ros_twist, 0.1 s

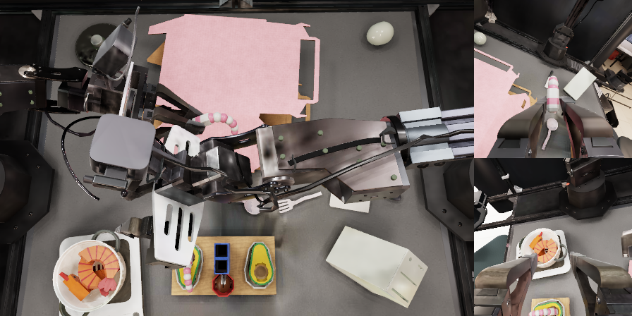R -69 132 274, -15 78 -61, 97 -1 -26, 36. L 67 55 220, -12 -94 -32, -90 -4 44, 14. Camera -107 -8 698, 24 1 -97, -1 -100 -1

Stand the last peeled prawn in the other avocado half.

right_twist: {linear: {x: 0.070, y: -0.093, z: 0.052}, angular: {x: 0.03, y: 0.07, z: 0.15}}
right_gripper: {position: 0.036}
left_twist: {linear: {x: 0.000, y: 0.000, z: 0.000}, angular: {x: 0.00, y: 0.00, z: 0.00}}
left_gripper: {position: 0.000}
